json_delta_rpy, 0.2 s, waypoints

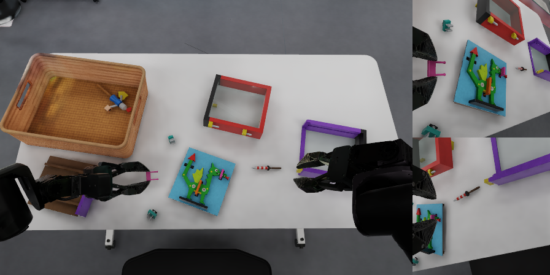R 355 -243 158, 16 45 -88, -94 33 1, 31. L 363 150 64, 29 -70 -65, -94 -8 -33, 25. Camera 146 -6 872, 39 -1 -92, 2 -100 2

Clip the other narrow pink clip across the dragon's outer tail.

{"right": {"rotation": {"roll": -0.2, "pitch": -0.5, "yaw": 0.2}}, "left": {"position": {"x": 4.3, "y": -10.9, "z": 4.2}, "rotation": {"roll": 5.4, "pitch": -4.6, "yaw": -6.7}, "grip": 0.00}}
